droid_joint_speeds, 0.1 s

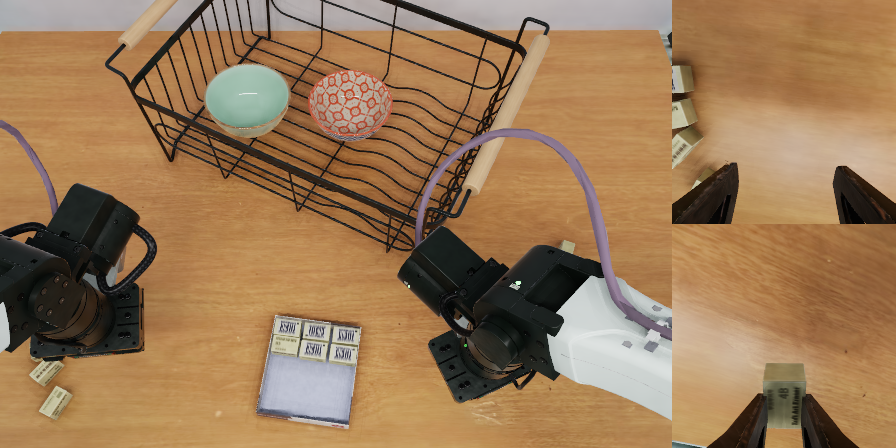R joints 44 81 51 -57 10 19, 190 -165 73, 14 -9 -99, 39 -91 14, 19. L joints -22 75 46 -53 -9 -28, 225 243 76, 19 9 -98, 12 -99 -7, 52. Camera 0 -9 721, 49 0 -87, 0 -100 0

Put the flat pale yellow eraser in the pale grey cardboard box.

[0.69, 0.65, 0.56, 0.22, 0.19, -1.08, 0.87, 1.27, 0.07, -0.06, 0.04, 0.33, -0.49, 0.44]
